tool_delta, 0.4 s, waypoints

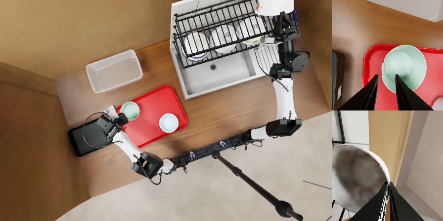R 444 765 408, -37 -48 80, 9 -87 -48, 5. L -277 1214 27, -1 90 44, 87 -21 45, 31. Camera 1306, -1 100 5, 100 1 0

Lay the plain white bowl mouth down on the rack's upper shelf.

R507485464513501503497 L500500500500500500501
